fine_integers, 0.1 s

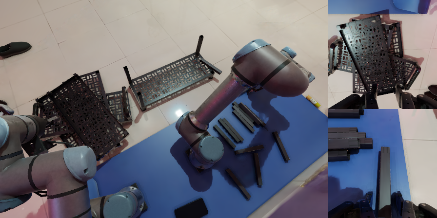R 202 -744 21, 0 50 -86, 100 0 0, 45. L 377 290 421, 45 2 -89, 1 100 3, 36. Camera -2 24 1003, 34 -20 -92, -51 -86 0
20163,-74360,2075,-19240,-19224,-5204,4544,37745,29006,42144,259,26708,341,3619

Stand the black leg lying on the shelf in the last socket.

20177,-74491,2716,-19243,-19243,-5186,4561,37745,29006,42147,259,26708,341,3645
